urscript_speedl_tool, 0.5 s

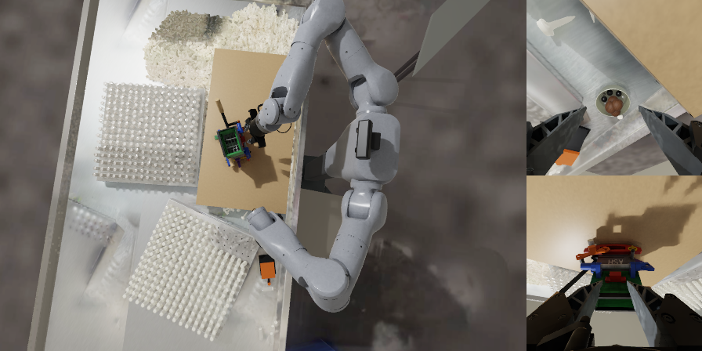R -63 925 215, -47 87 -12, 27 1 -96, 39. L 37 1112 -166, 14 97 -21, 82 0 57, 81. Camera 1167, 0 100 7, 100 0 0

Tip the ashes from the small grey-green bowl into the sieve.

speedl(in_tool([0.000, 0.000, 0.000, 0.00, 0.00, 0.00]), a=5) # right
rq_move(134) # right
speedl(in_tool([0.004, 0.000, 0.052, -0.01, 0.01, 0.00]), a=5) # left
rq_move(1) # left
